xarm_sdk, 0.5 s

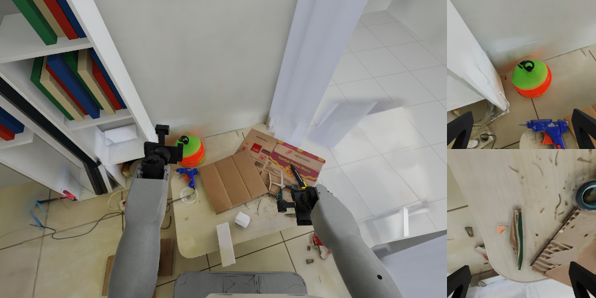R 406 -245 67, 2 1 -100, 100 3 2, 89. L 601 281 265, 78 5 -63, -2 -99 -10, 89. Base. Camera 161 60 990, 51 1 -86, 0 -100 0
right.set_servo_cartesian([405.8, -245.1, 66.7, 178.8, -0.7, 92.0])
right.set_gripper_position(842)
left.set_servo_cartesian([601.0, 280.9, 265.4, -170.6, -50.5, -8.6])
left.set_gripper_position(842)
base.move(0.0, 0.0, 0.0)

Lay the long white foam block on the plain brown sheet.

right.set_servo_cartesian([392.7, -259.1, 41.3, 179.8, 0.2, 91.8])
right.set_gripper_position(332)
left.set_servo_cartesian([567.2, 253.2, 249.3, -172.5, -46.5, -25.4])
left.set_gripper_position(688)
base.move(-0.1, 0.0, 0.0)
